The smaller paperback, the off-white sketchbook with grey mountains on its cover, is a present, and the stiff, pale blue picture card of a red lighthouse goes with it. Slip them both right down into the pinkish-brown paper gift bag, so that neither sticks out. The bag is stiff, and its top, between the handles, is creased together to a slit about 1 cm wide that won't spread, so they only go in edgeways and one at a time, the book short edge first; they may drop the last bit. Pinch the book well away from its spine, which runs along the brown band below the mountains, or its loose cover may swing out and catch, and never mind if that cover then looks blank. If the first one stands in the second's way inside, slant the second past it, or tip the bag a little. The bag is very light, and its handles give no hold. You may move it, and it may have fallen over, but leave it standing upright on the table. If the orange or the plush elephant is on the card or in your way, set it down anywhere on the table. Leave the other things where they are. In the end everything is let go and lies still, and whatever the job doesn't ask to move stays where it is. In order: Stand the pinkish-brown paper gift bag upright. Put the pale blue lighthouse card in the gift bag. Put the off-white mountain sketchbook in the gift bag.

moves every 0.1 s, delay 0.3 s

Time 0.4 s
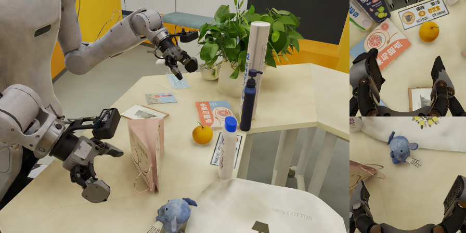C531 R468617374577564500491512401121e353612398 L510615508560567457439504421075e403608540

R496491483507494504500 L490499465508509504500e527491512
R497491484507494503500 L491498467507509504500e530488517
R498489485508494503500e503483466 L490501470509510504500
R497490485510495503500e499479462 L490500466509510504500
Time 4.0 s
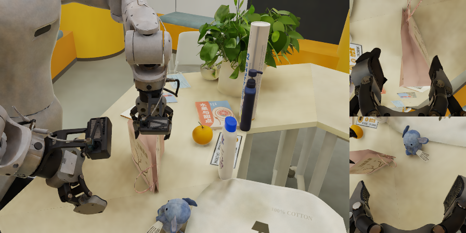C531 R465608364567565534507540409121e347586356 L481623421500600500400500499071e460547495

hold
hold
hold
hold
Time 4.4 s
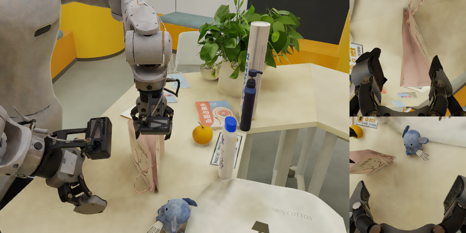C531 R465608364567565534507540409121e347585356 L481623421501600500400501499071e460545495

hold
hold
hold
L500510500500501500495
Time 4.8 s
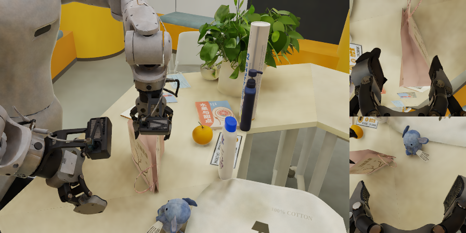C531 R465608364567565534508540409121e347585356 L481623421500600500400500499071e459546494

L499520501500501500495
L498524502501500500495
L498521502
L498516501
L499510502e499496497
